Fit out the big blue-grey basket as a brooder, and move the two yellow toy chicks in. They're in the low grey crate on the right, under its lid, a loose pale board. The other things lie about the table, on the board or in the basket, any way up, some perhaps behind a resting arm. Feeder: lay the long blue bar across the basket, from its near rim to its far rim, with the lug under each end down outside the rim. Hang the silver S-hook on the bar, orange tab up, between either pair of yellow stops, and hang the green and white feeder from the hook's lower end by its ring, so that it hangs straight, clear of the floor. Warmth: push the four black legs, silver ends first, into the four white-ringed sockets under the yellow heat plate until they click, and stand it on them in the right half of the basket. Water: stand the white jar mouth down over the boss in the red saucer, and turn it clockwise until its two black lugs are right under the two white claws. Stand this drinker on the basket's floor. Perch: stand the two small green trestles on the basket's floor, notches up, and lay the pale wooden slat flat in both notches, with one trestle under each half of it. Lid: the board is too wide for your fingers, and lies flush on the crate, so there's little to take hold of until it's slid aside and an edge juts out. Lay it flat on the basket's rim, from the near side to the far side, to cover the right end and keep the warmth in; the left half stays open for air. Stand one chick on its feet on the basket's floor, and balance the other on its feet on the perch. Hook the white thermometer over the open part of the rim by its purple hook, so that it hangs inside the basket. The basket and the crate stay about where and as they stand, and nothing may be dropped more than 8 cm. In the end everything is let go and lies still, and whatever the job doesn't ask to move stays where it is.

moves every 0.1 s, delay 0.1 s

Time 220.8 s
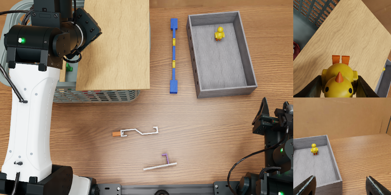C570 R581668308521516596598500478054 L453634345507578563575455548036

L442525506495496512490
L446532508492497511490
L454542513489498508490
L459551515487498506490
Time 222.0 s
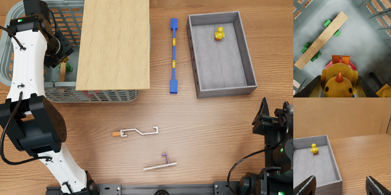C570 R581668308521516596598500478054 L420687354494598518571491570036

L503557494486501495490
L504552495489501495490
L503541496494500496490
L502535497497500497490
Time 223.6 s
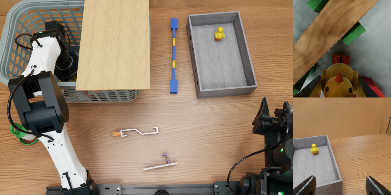C570 R581668308521516596598500478054 L421716351500600498570501571036

hold
L499499501500501501514
L499499501500501501514
L499499501500501501513
hold
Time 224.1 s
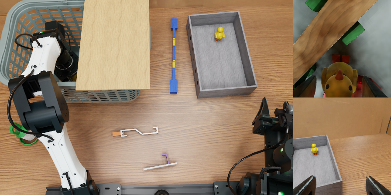C570 R581668308521516596598500478054 L421716351500600498571501571049

hold
hold
R498498506498498501513 L499488503502500500500
R496495512496497501513 L499476506503500501500
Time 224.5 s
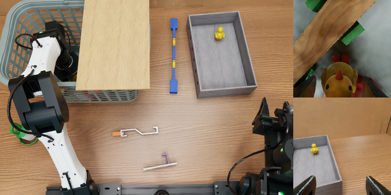C570 R581668308521516596598500478058 L421716351500600498571501570049

R493502524491495502507 L500461506504500501500
R489504533488493503500 L500449507505500501500
R485513543485491503500 L502436504507500501500
R481519549485490504500 L504425503510501501500
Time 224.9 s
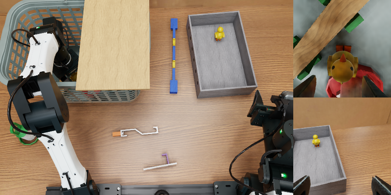C570 R579675318516534593599499483067 L422708349501600494571503570049

R478520553487489504500 L504414503515502502500
R476520555489489504500 L503409503519503502500
R476519557493489503500 L502412499522503503500
R475517559496490502500 L501417496524503504500
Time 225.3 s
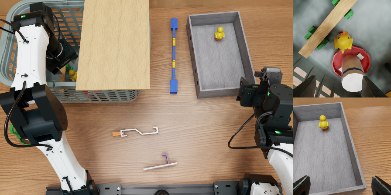C570 R574686334506550587600501492067 L422688348499600504572497569049

R476518559498490501500 L500420489525504505500
R476519559499490501500 L500422482526504506500
R478518560501490500500 L499429471527506508500
R477518560503491500500 L500434462528507510500
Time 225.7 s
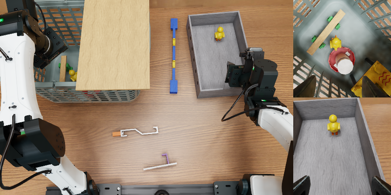C570 R568695353498554584600502501067 L421664346494595531575483564049

R482519559505493498500 L500445451529508514500
R486521557505495497500 L500453445530508517500
R492522549503497497500 L500470439529507520500
R495521543503499497500 L498482438528505523500
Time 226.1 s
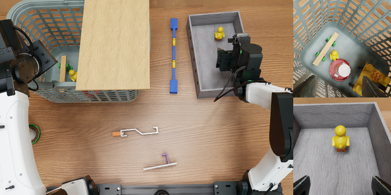C570 R564705372495551586600502505067 L420646332484575564582474551049

R497512530502499498500 L497500440524503525500
R497507521 L495512444522501526500
R497500512 L494529452518499526500
R497497509 L494541459516497524500
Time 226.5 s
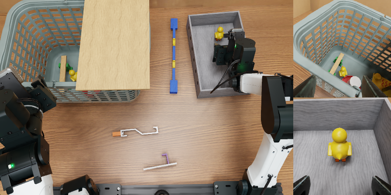C570 R564711380494551586600501506067 L418644312469542585589481542049

R497497506 L495551471511497520500
R497496506 L495558480506497516500
R497497506 L496548489503498511500
R497497506 L498535494502499507500
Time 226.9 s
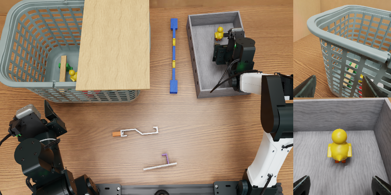C570 R564711381494551586600501506067 L417661303459521589590493543049

R498497504 L499516498501500504500
R498499502 L500506498
R498499501
hold
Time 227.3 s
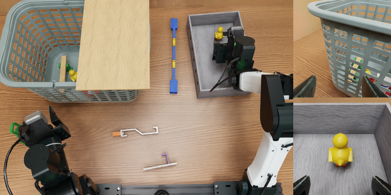C570 R564710382494550586600500507067 L416667302458520588590497544049

hold
hold
hold
hold
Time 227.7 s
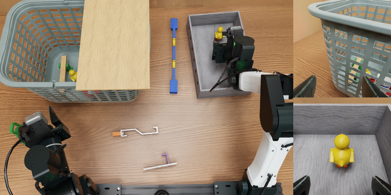C570 R563710382494550587600500507067 L416667302457519588590497544049

hold
hold
hold
R501504505499502501500
R500508511
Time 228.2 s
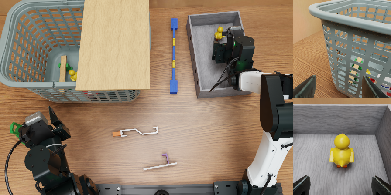C570 R563710383494550587600500507067 L416667302457518589590497544049

R499513518498502501500
R498518521498502502500
R499517523499502502500
R499516522499502502500
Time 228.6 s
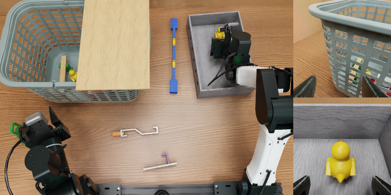C570 R563714389495550586600499506067 L416667302457518589590497544049

R499512517
R499509513
R499504507
R499501503501500501500
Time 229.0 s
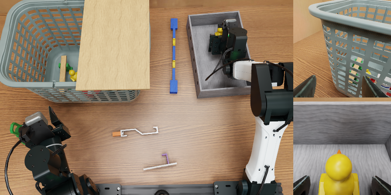C570 R563717395495550586600499506067 L416667302457518589590497544049

hold
hold
R499502499
R500502499
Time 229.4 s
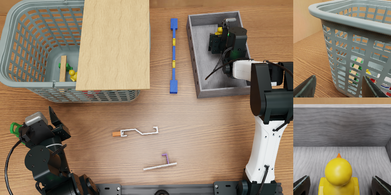C570 R563717396495550587600499506067 L416667302457518589590497544049

R499502499
R499502499
R500502499
R500502499
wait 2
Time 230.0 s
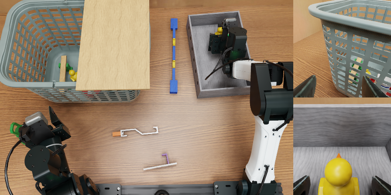C570 R563717396495549587600500505067 L416667302457518589590497544049

R500501499499501500460
R500501499499501500460
R500501499499500500460
R500501499499500500465
